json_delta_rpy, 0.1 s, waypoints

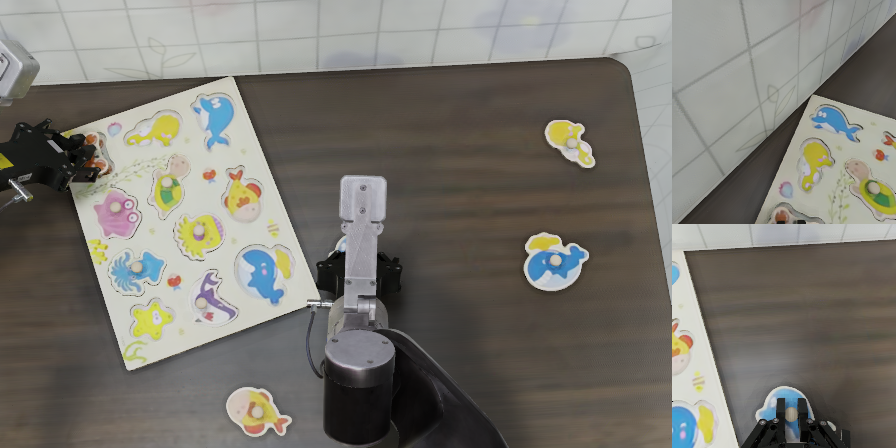R 451 -26 30, 69 -9 -72, -12 -99 1, 11. L 601 280 32, 46 -54 -71, -76 -65 1, 11. Camera 163 23 978, 32 -3 -95, -8 -100 0

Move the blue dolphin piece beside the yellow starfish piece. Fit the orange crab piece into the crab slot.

{"right": {"position": {"x": 2.8, "y": -0.7, "z": 3.0}, "rotation": {"roll": 0.1, "pitch": -0.6, "yaw": 0.3}, "grip": 0.00}, "left": {"position": {"x": 0.8, "y": -4.2, "z": 2.5}, "rotation": {"roll": -0.2, "pitch": -0.3, "yaw": -0.6}, "grip": 0.01}}
